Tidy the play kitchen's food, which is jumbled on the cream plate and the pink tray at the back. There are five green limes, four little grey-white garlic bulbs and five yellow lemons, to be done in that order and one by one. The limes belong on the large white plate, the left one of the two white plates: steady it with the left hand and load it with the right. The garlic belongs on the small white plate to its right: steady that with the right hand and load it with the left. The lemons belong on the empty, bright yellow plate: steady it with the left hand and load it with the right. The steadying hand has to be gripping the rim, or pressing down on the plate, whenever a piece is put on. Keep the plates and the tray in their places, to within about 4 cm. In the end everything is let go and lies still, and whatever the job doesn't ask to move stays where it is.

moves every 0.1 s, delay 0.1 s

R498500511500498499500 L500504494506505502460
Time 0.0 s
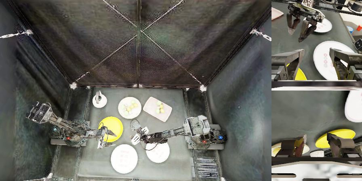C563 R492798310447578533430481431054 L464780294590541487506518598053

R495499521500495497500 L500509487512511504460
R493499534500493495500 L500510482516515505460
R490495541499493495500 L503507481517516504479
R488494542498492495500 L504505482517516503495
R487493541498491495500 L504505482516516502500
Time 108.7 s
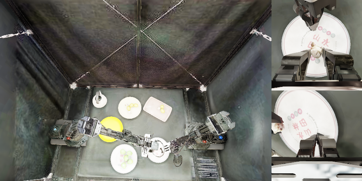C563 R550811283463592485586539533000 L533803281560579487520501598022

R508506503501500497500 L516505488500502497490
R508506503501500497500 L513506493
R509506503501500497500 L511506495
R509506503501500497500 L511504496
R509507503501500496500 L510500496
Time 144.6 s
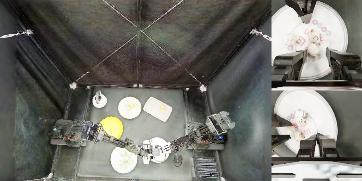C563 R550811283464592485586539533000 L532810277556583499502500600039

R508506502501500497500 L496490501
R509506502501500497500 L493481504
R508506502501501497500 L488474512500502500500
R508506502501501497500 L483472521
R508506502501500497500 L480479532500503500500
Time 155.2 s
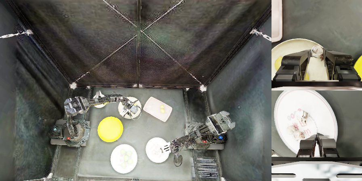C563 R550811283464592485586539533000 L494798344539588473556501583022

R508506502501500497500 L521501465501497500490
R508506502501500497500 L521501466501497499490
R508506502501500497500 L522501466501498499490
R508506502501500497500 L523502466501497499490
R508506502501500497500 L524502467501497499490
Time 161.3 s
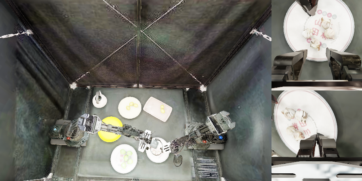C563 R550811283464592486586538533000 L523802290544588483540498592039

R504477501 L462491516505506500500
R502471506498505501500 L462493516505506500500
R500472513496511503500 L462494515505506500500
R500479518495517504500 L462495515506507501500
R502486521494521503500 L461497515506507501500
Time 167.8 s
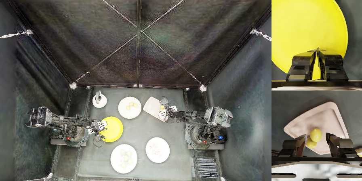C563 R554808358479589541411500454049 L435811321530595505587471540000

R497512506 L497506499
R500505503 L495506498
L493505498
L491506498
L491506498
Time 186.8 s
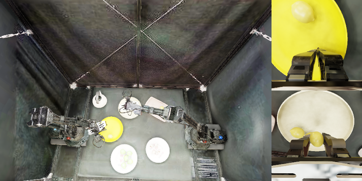C563 R484800366495594535402502481028 L435812321534594506585467541000

R500496499 L488507498499501505500
R500498499 L488507498499501505500
L489507498500500504500
L489507498500500504500
L489507498500501504500
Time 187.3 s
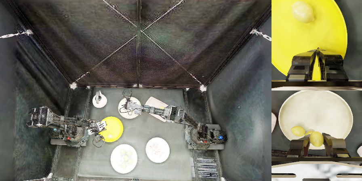C563 R484799366494594535402501480028 L435812321534594506585467541000

L489507498500501504500
L489507498499501504500
R492497490502495501490 L489507498499501504500
R484495480504490503490 L489506498500500504500
R477494470505484504490 L489507498500500504500
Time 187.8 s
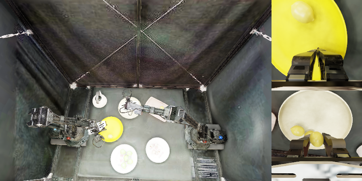C563 R482798364492593536403500476028 L435812321534594506585467540000

R474495465506480505490 L489507498500500504500
R475496467506479505490 L489507498500500504500
R476497469506479506490 L489507498499501504500
R477498471506479506490 L489507498499501504500
R478499471506479506490 L489507498499500505500
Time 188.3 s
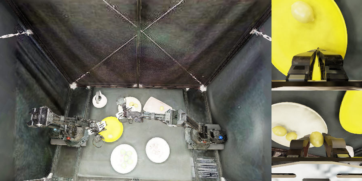C563 R472797351472588538415496447028 L435812321534594506585467540000

R478499472506479506490 L489507499500500505500
R479499472506480506490 L488507498500500505500
R479499471506480506490 L489507498500500504500
R479500471506479506490 L489507499500500504500
R478500469506479506490 L489507498499500504500
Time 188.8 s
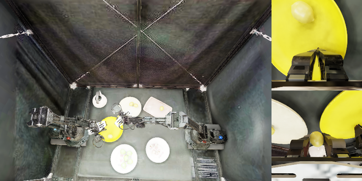C563 R463797340454582534436496423028 L435812321534594506585466540000

R477501468506479506490 L489507498499500504500
R477504467505479506490 L489507498499500504500
R476508467505479506490 L489507498500500505500
R478518470504482504490 L489507499500500504500
R482526473503486502490 L488507498500501505500
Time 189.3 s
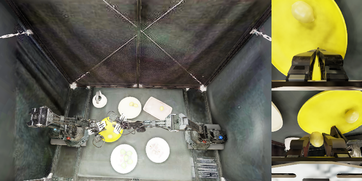C563 R454796328437574524463499407028 L435812321534594506585467541000

R485524480502490502490 L489507498500501505500
R488522486501494501490 L489507498500501504500
R491522491501497501490 L489506498499501504500
R493521493 L489506498499501504500
R494519493 L489507498499500504500
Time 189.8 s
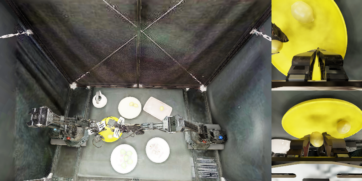C563 R451802324433572520471501404028 L435812321534594506585467540000

R495516494 L489507498500500504500
R495515493 L489507499500500505500
R495515494 L489507498500500505500
R496516494 L489507498500500504500
R496516494 L488507498500500505500
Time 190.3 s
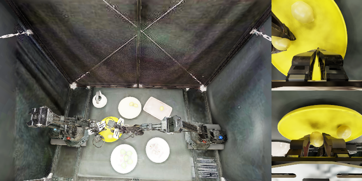C563 R450806323433572521472501404028 L435812321534594506585466540000

R496513494 L489507498499501504500
R497510494499499499515 L489507499499500504500
R497508494499499500515 L489507498499500504500
R498509494499499500513 L489507498500500504500
R498509495 L489507499500500504500
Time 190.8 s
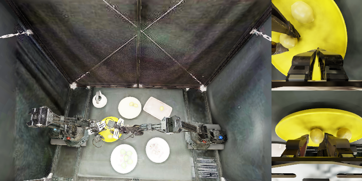C563 R449807323433571520472501404041 L435812321534594506585467540000

R498509495 L489507499500500505500
R499507495 L489507498499500505500
R499504496 L489506498500500504500
L488507498500500505500
L489507498500501504500
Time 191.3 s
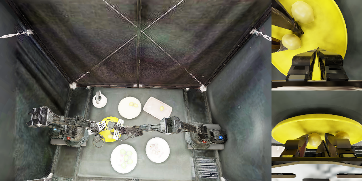C563 R449810321433572519473500404042 L435812321534594506585467541000

L489507498499501504500
L489507498499501504500
L489507498499500504500
L489507498500500504500
L489507499500500505500
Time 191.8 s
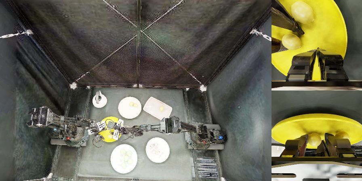C563 R449810321433572519473500404042 L435812321534594506585467540000

L489507498500501505500
L489507499500500504500
L489506499500500504500
L489507498500501505500
L489507498499501505500
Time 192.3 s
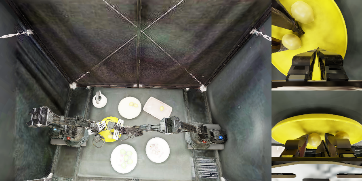C563 R449810321433572519473500404042 L435812321534594506585466540000

L488507498499501505500
L489507499499500504500
L488507498500500505500
L489507499500500505500
L489507499500500504500
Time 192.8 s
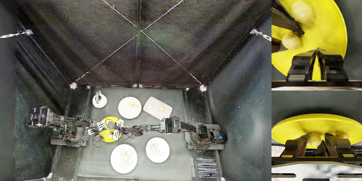C563 R449810321433572519473500404042 L435812321534594506585467540000

L489507498500500504500
L489507498500500504500
L489507499499500504500
L489507499499500504500
L489507498499500505500
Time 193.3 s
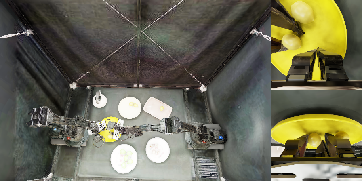C563 R449810321433572519473500404042 L435812321534594506585467540000

L489507499500500505500
L489507499500500504500
R504490499 L489507498500500504500
R507480497 L489507498500500505500
R515471500500502500500 L489507499499500504500
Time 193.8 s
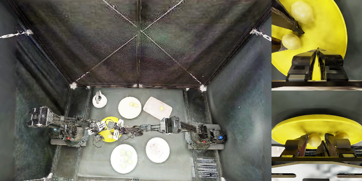C563 R450810321434573519472500404042 L435812321534594506585466540000

R521463501500505501500 L489507498499501504500
R529469504500508500500 L489507499500500505500
R535476506501509499500 L489507499500500505500
R537483507501510499500 L489507498500501504500
R538487507501511499500 L489507498500501504500
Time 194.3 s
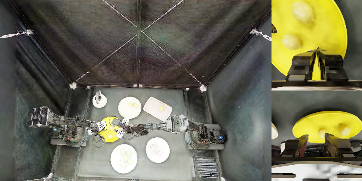C563 R462800325438573527459498409042 L435812321534594506585467540000

R538490508501512499500 L489507498500500504500
R539493509501513499500 L489507498500500505500
R539493509501513499500 L489507498499500505500
R540495510501514498500 L489507499499501504500
R540495510500515498508 L488507498499501505500
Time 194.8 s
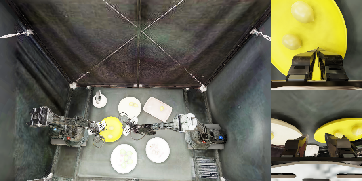C563 R476799330445575538441497420042 L435812321534594506585466540000

R540496509500515498508 L489507499499500505500
R540496510500516498505 L489507499500500504500
R540497510500516498500 L489507499500500504500
R541497510500517497500 L489507498500500505500
R541498510500517497500 L489507498500500505500
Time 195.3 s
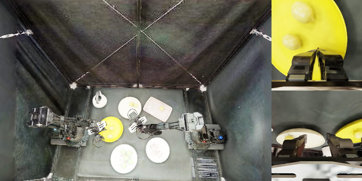C563 R494799336459577550420496441050 L435812321534594506585467540000

R542498510500518497500 L488507498500500505500
R542499511500518498500 L488507498499500505500
R542499512500518497500 L489507498499500504500
R543500513499518497500 L489507499499500504500
R543500513499518497500 L489507498500500504500
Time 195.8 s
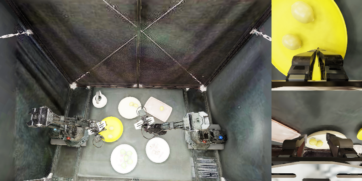C563 R510798340476579557406496465050 L435812321534594506585467540000

R545501515499518497500 L489507499500500504500
R544500515499518497500 L489507498500501505500
R545501515499518496500 L489507498500501505500
R545501514500517496500 L489507499500501504500
R545501514500517497500 L489506499500501504500
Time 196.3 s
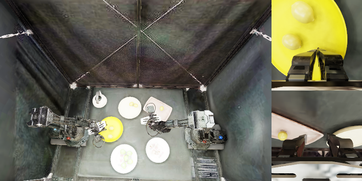C563 R526798346493581559400497492050 L435812321534594506585466540000

R545502513499516497500 L489507498499500505500
R545502514499515497500 L489507499499500504500
R532502509500509496500 L489507499500500504500
R529502508500508496500 L489507498500500504500
R529502507500508497500 L489507498500501505500
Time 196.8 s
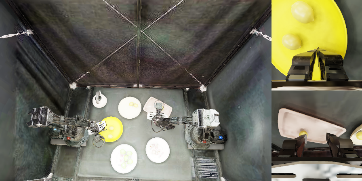C563 R540798351505582558401498511050 L435812321534594506585466540000

R530501508500508497500 L489507499500501505500
R523502506500505497500 L489507498499501504500
R521502505500504497500 L489507499500500504500
R520502504500504497500 L489507498499500505500
R520502504500504497500 L489507498500500505500
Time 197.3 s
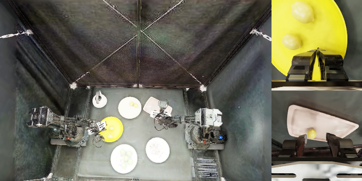C563 R547798353510582556402499519050 L435812321534594506585466540000

R518502503500503497500 L488507498500500505500
R517503503500503497500 L489507499500501504500
R516503503500503497500 L489507498500501504500
R517503503500503497500 L489507498499501505500
R516502503500502497500 L489507498499501505500
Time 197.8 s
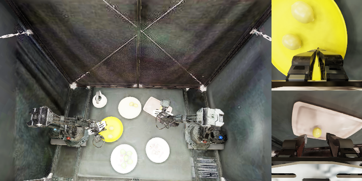C563 R551798355512582556403499523050 L435812321534594506585466540000

R513503501500501497500 L489507498499500504500
R510503501500501497500 L489507499500500504500
R508503500500501497500 L489507499500500505500
R508503500500501497500 L489507498500500505500
R508502501501500497500 L489506498500500504500
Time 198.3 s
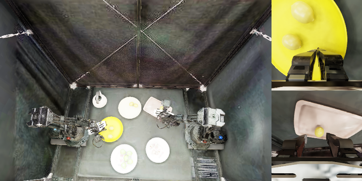C563 R552798355513582555403499524050 L435812321534594506585467540000

R507502501 L489507499500500504500
R505502501 L489507498499500504500
L489507498499500505500
L489507499499500505500
L489507498500501504500
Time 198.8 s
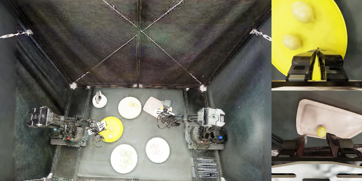C563 R554798355515582556403501524050 L435812321534594506585467540000

L489507499500500504500
L489507498500500504500
L489507498500500504500
L489507498499501505500
L489507498499501505500
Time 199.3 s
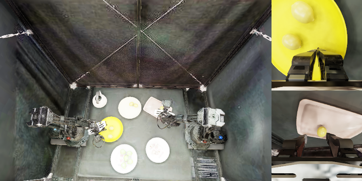C563 R554799355515582556403501524050 L435812321534594506585466540000

L489507499499500504500
L489507498500500504500
L489507498500500505500
L489507499500500505500
L489507499500500504500
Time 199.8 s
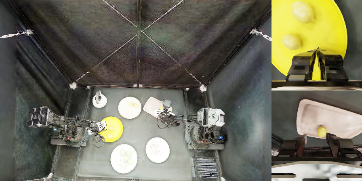C563 R554799355515582556403501524050 L435812321534594506585467540000

R496505507 L489507498499500504500
R492510514 L489507498499500504500
R491515520 L489507499500500505500
R491517522 L489507498500500504500
R494518520 L489507498500501504500
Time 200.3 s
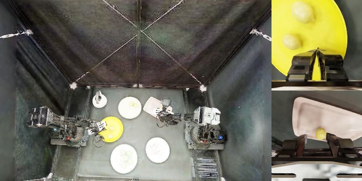C563 R553804360516582555403503524050 L435812321534594506585466540000

R496517518 L489507498499501504500
R498515514 L489507498499501505500
R497512512 L489507499499500505500
R497507508 L489507499500500504500
R496502505 L489506498500500504500
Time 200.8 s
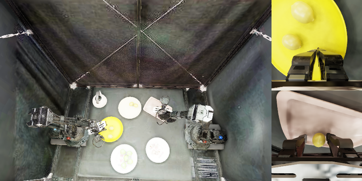C563 R554811366516581556403502524050 L435812321534594506585467540000

R497500502 L489507498500500505500
R497500502 L489507498500500504500
R497499502 L489507498499500504500
R497499502 L489507498499500505500
R498500501 L489507499500500505500
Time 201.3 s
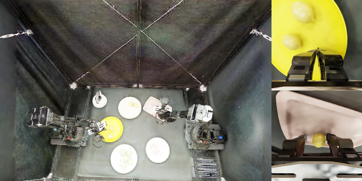C563 R553811366516581556403502524050 L435812321534594506585467540000

L489507498500500504500
R498500500499500500460 L488507498500501505500
R499499500499500500460 L489507498499501504500
R501500499499500500463 L488507499499500505500
R501500500500500500472 L489507499500500505500
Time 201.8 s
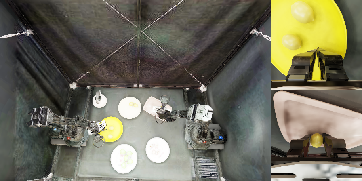C563 R552811366515582555403501524027 L435812321534594506585467540000

R501500500500500500473 L489507499500500504500
R501500500500500500474 L489507499500500504500
R503490499 L489507498500500505500
R505481497 L489507498499500505500
R506468495 L489507499499500504500
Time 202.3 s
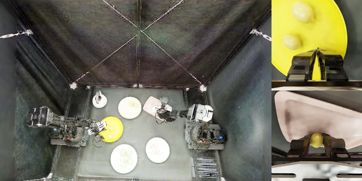C563 R553809366515582555403502525027 L435812321534594506585466540000

R506461494 L488507499500500505500
R504473494 L489507499500500504500
R502487496 L489507499500501504500
R500496496 L489506498500501504500
R498497497 L489507498499500504500
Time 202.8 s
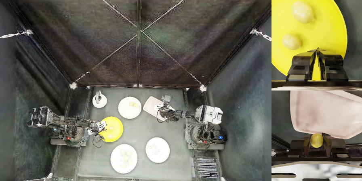C563 R555800365516582555403501526027 L435812321534594506585466540000

R498497497 L489507499499500504500
R498497498 L489507498500500505500
R498497498 L489507498500500505500
R499498499 L489507498500501504500
L489507498500501504500
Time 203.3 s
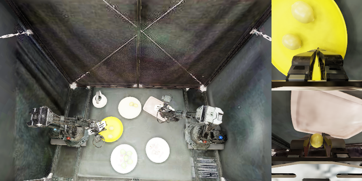C563 R555799364515582555403501525027 L435812321534594506585467541000

L489507498500501504500
L489507498500501504500
L489507498499500504500
L489507498499500504500
L489507499500500504500
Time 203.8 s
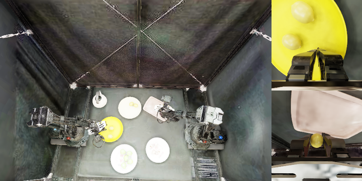C563 R555799364515582555403501525027 L435812321534594506585467540000

L489507499500500505500
L489507498500501505500
L489507498499501504500
L489507498499501504500
L489507499499500504500
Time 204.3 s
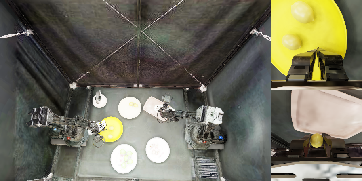C563 R555799364515582555403501525027 L435812321534594506585467540000

L489507499500500505500
L489507498500500505500
R487498497500495500490 L489507498500500504500
R473497494500490500490 L489507499500500504500
R462496491500486501490 L489507498499500505500
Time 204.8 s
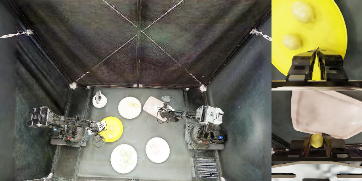C563 R553799364514582556402502521027 L435812321534594506585466540000

R457497490500483501490 L489507498499500505500
R456497491501482502490 L489507499500500504500
R456497492501481502490 L489507498500500504500
R456497492500480502490 L489507499500500504500
R456498491500479502490 L489507498499501505500
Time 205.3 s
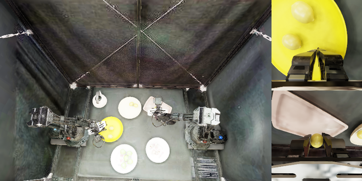C563 R537797359498582558400501494027 L435812321534594506585466540000

R456499491500478502490 L489507498499501505500
R456499490500477502490 L489507499500500504500
R457499490500477502490 L489507499500500504500
R457498490500478503490 L489507498500500504500
R458498491500478503490 L489507498500500505500
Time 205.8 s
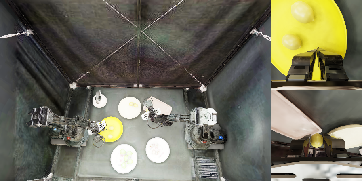C563 R518797354475582552410500457027 L435812321534594506585466540000

R459499491500478503490 L489507498499500504500
R459499491500478503490 L489507498499501504500
R459499491500478503490 L489507499499500504500
R459498491499478503490 L489507499500500505500
R460498492499479503490 L489507498500500505500
